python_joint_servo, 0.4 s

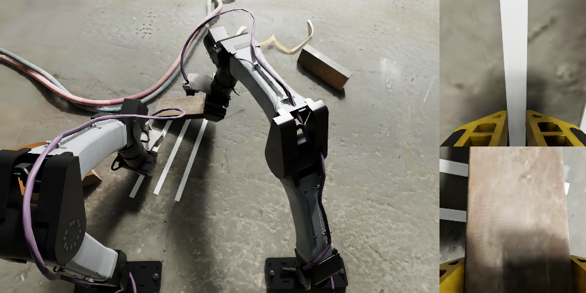R joints 24 138 130 -71 -11 -58, 455 1 82, 8 24 -97, 99 -13 5, 71. L joints -6 99 55 -45 0 14, 281 200 12, 1 -1 -100, -35 -94 0, 13. Camera 18 15 702, 43 -5 -90, -2 -100 4
right.servo_j([0.412, 2.417, 2.266, -1.247, -0.193, -1.016])
right.gripper.move(0.071)
left.servo_j([-0.100, 1.727, 0.964, -0.794, 0.008, 0.253])
left.gripper.move(0.013)

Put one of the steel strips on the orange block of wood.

right.servo_j([0.412, 2.409, 2.258, -1.229, -0.201, -1.028])
right.gripper.move(0.051)
left.servo_j([-0.092, 1.684, 0.954, -0.873, 0.004, 0.261])
left.gripper.move(0.000)
